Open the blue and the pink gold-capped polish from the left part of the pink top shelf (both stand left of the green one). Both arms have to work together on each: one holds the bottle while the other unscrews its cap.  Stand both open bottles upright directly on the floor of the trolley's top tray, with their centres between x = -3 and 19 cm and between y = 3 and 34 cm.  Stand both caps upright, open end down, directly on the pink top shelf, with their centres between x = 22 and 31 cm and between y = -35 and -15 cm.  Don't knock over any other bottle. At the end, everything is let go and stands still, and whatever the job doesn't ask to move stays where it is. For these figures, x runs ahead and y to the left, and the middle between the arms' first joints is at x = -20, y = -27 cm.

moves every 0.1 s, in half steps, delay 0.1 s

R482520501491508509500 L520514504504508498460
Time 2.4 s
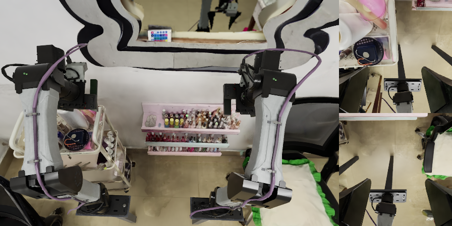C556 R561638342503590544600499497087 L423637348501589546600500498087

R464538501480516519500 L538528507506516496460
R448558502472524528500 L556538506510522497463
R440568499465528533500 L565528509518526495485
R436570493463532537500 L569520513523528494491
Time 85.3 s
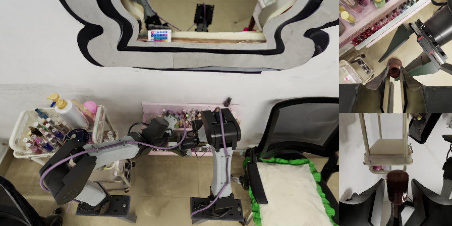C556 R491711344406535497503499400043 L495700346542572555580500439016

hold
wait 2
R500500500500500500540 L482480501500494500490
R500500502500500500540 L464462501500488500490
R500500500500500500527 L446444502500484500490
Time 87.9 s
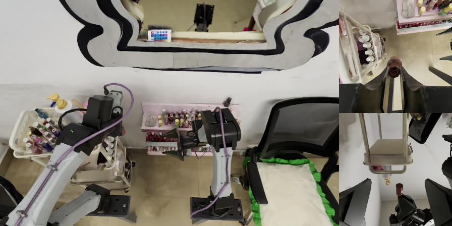C556 R491711344406535497503499400086 L449658342510570570599501485016

L437464491496490500490
L435460491498492500490
L435462491498494500490
L450474492498498500490
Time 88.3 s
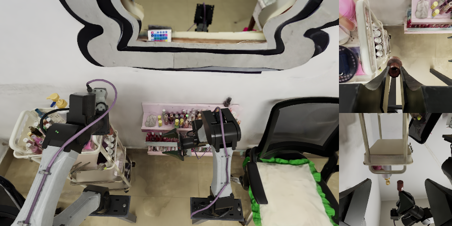C556 R491711344406535497503499400086 L439654341502571570600501496016

L450478492498498498490
L444478494498498498490
L456478497
L456480501500502498490
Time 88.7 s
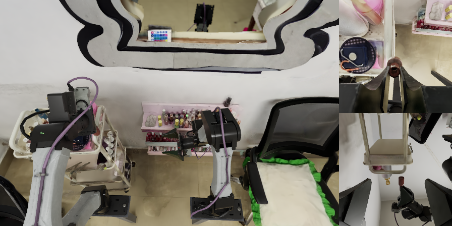C556 R491711344406535497503499400086 L425650339493572569600501508016

L450488504500502496490
L455492507
L451492510500502498490
L447490512500502496490
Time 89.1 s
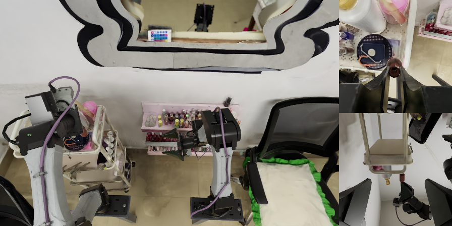C556 R491711344406535497503499400086 L415649337488572569599501515016

L447488512500500496490
L439488511500498498490
L439488511500500496490
L427488510502496496490
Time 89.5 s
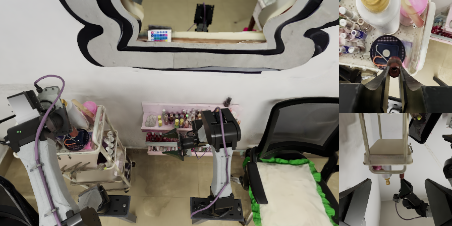C556 R491711344406535497503499400086 L404648336483572567597501523016

L422490518502494496490
L424490524502494496490
L419486530504492498490
L442488528506496500490
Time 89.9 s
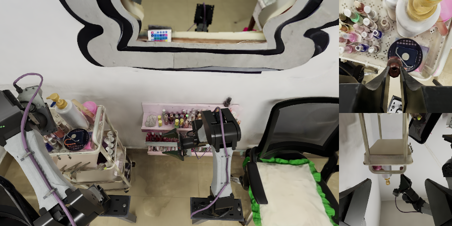C556 R491711344406535497503499400086 L391647336477574564594500533016

L439486537508500501490
L430482549508504501490
L413482557508504501490
L418486572508514501490
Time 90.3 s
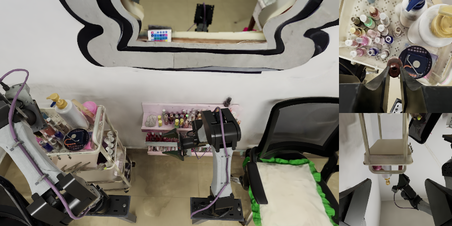C556 R491711344406535497503499400086 L383646338475574562593500538016

L429486581508522503490
L441486584508526503490
L451488588508528501490
L460492595506530498490
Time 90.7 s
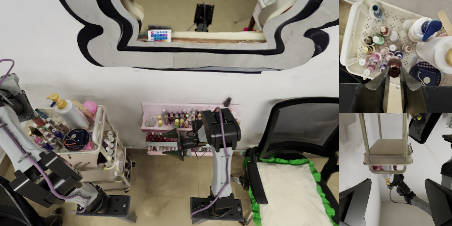C556 R491711344406535497503499400086 L370644348476573564594501534016

L473498584506528498490
L483510585502528496490
L490516581500528494490
L488514575502526494490
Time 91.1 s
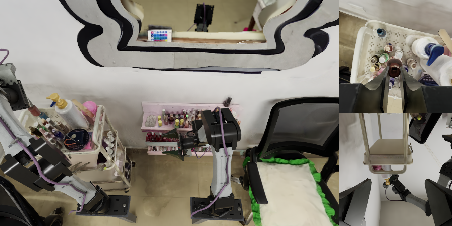C556 R491711344406535497503499400086 L364643359480572567597502526016

L491530560501522492490
L498540546499518492490
L499540542501516492490
L499538542503516492490
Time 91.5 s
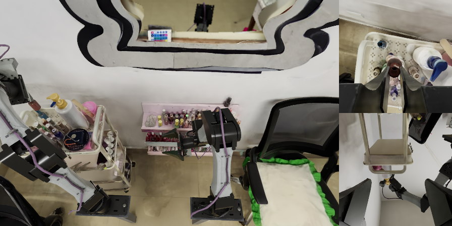C556 R491711344406535497503499400086 L361645366484572567598502521016

L497532542504514494490
L495530540504512496490
L495532538504512496490
L495536536504512496490
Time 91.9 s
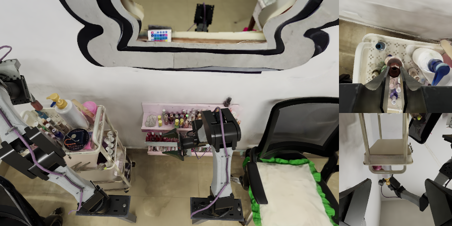C556 R491711344406535497503499400086 L361647367486573567598501519016

L493542536502512496490
L495548534502512494490
L498542532502510494490
L500538530502510494490
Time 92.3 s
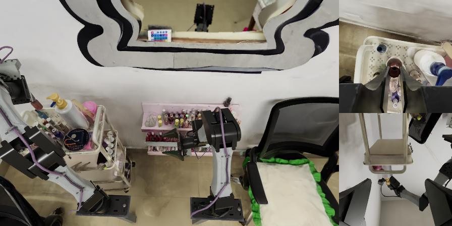C556 R491711344406535497503499400086 L360648368486572568598502519016

L500532528502510494490
L500530528502510494490
L502530526502510494490
L502530526502510494490
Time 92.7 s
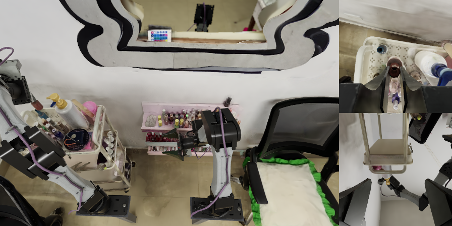C556 R491711344406535497503499400086 L359649369486572568598502519016

L502528522500510494490
L503520514500508496490
L501506508
L502496502
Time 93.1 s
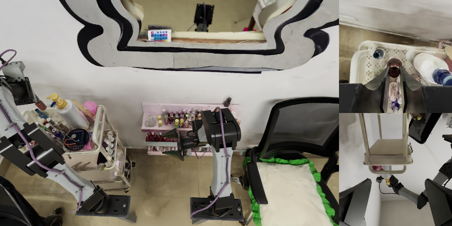C556 R491711344406535497503499400086 L359653372490572568599499515016

L502494500
L500496500
L500496498
L500496498
L500496498
L500496498
hold
L500496498
L500496498
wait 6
L496512504
L491528507
L489550511
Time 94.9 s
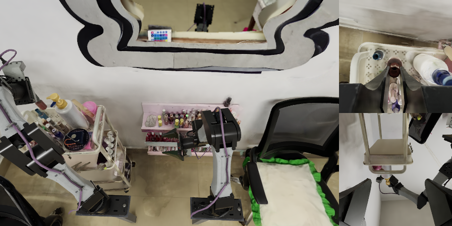C556 R491711344406535497503499400086 L359653372491572569599499514016

L487568513
L489576511
L489570511
L491564509
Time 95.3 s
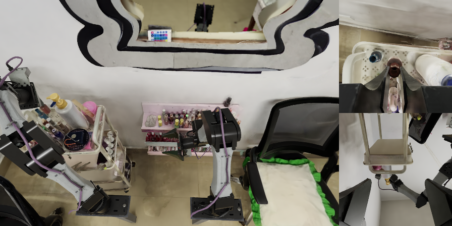C556 R491711344406535497503499400086 L359663373493573568599497514016

L491552507506498504490
L491528509506498506490
L493518508508498507490
L493514508508498507490
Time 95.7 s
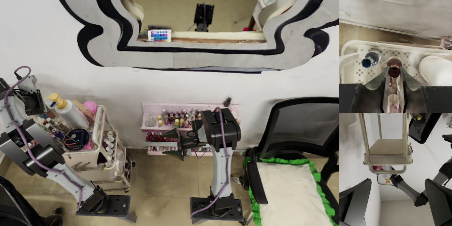C556 R491711344406535497503499400086 L359673373493574567599497514016

L498520502504498504490
L498508502
L498504502506498504490
L498508500
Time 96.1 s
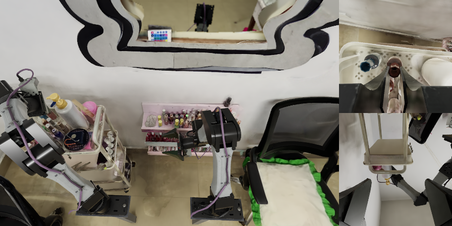C556 R491711344406535497503499400086 L358676374492573568599498514016

L500514498
L500504498
L498502500
L500504500
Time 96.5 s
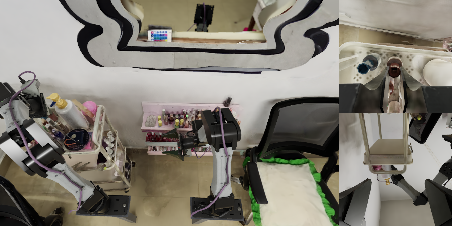C556 R491711344406535497503499400086 L358679374492573568599498514016

L502504498
L502504494
L505504492
L507504492
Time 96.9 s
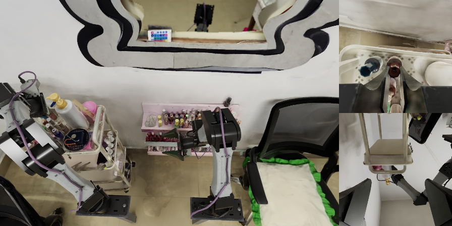C556 R491711344406535497503499400086 L358679374491572569599499514016

L507502492
L507504490
L507504492
L505504492
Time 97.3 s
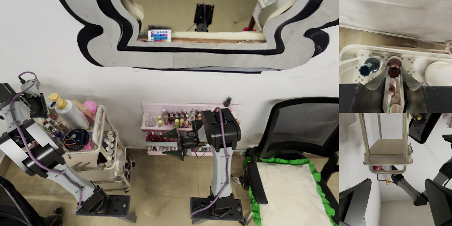C556 R491711344406535497503499400086 L358679374491571570599500514016

L502502494
L502502496
L502502496
L502504496
L502502496
L500502496
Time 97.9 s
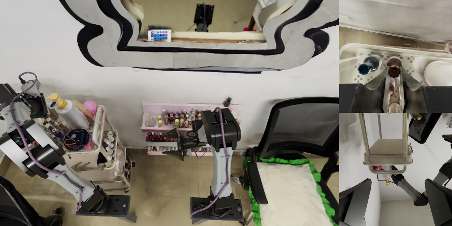C556 R491711344406535497503499400086 L358679374491571570599500514016

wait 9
L502502498498500500515
L502502498498500500515
L500502498498500500513
L494496506
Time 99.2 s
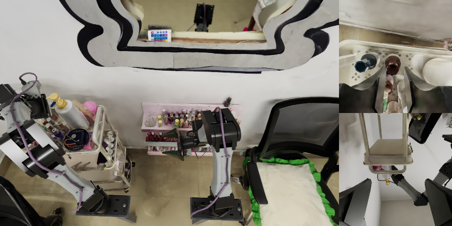C556 R491711344406535497503499400086 L359680373492573568599498514029

L493494508
L491494509
L493492510
L493492510
L494468506
L494446502
L497416490
L502400474
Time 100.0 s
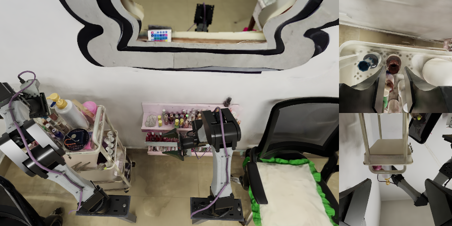C556 R491711344406535497503499400086 L359676373491572569599499514030

L512402453
L515406435
L518426429
L521442435498504496500
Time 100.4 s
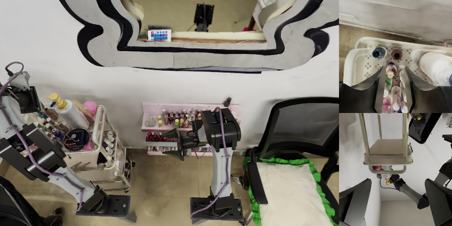C556 R491711344406535497503499400086 L358662368488571569599501516030

L521466458498508496500
L520480475500508496500
L517486489502508496500
L515484493504506496500
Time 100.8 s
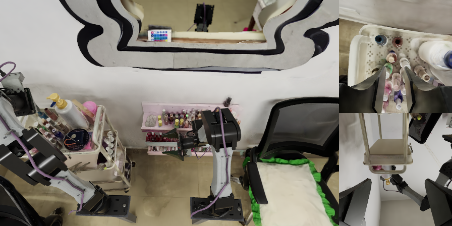C556 R491711344406535497503499400086 L359658362488573567599500517030

L512484495504506498500
L510484495504506498500
L508484495504506498500
L504486496
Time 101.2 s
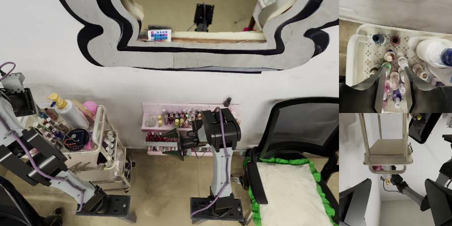C556 R491711344406535497503499400086 L360658362490573568599499515030

L502490500
L502494502
hold
hold
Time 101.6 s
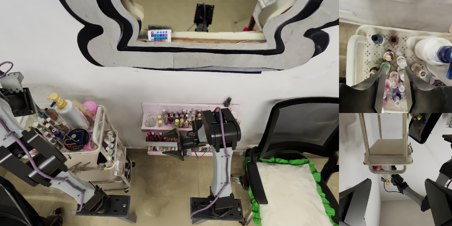C556 R491711344406535497503499400086 L361656361492572569599498513030

hold
hold
hold
hold
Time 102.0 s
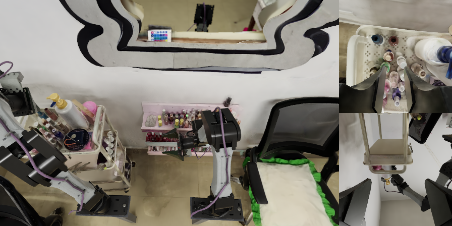C556 R491711344406535497503499400086 L360656361492572569599498513030

hold
hold
hold
hold
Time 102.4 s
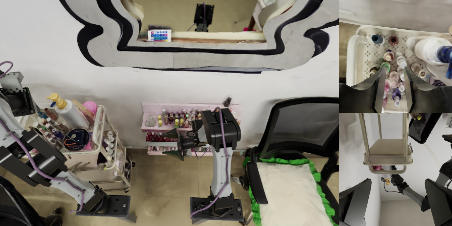C556 R491711344406535497503499400086 L360656361492572569599498513030

hold
hold
hold
hold
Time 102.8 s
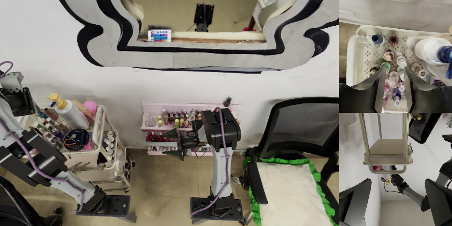C556 R491711344406535497503499400086 L360656361492572569599498513030

done
